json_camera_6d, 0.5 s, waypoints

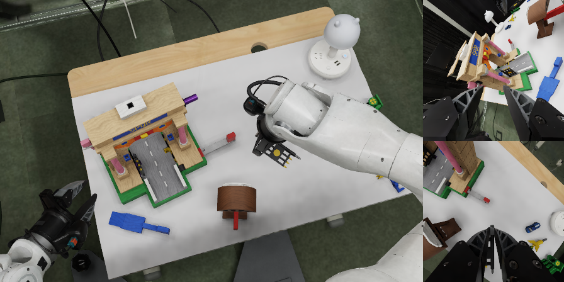R 129 -16 1103, -13 15 98, 55 -81 19, 8. L -266 107 1013, 38 -56 73, 29 83 48, 38. Camera 1230, 0 -32 -95
{"right": {"position": [0.129, -0.016, 1.103], "rotation": [-0.822, -0.569, -0.021, 0.555, -0.809, 0.194], "gripper": 0.008}, "left": {"position": [-0.266, 0.107, 1.013], "rotation": [0.879, -0.027, -0.477, 0.287, 0.827, 0.483], "gripper": 0.038}}

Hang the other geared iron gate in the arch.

{"right": {"position": [0.079, -0.032, 1.056], "rotation": [-0.729, -0.680, -0.075, 0.665, -0.731, 0.152], "gripper": 0.000}, "left": {"position": [-0.226, 0.107, 1.013], "rotation": [0.900, 0.080, -0.428, 0.223, 0.759, 0.611], "gripper": 0.039}}
